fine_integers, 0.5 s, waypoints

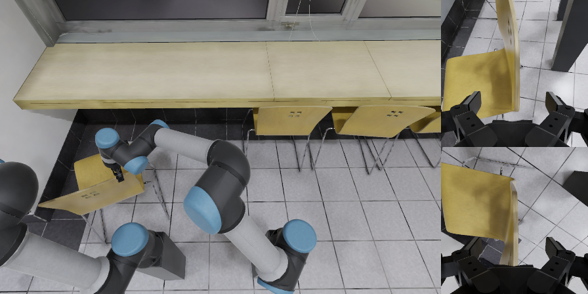R 305 445 141, 4 26 -97, -85 -50 -17, 85. L 179 790 126, 26 -54 -80, -96 -20 -18, 85. Camera -187 -21 1090, 54 0 -84, -2 -100 -1
30535,44457,14133,-25245,14083,1362,8477,17908,78990,12554,20947,-18054,8396,8484

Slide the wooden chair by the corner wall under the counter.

30642,45993,8478,-25241,14085,1355,8495,19182,75731,7809,20946,-18049,8400,8500
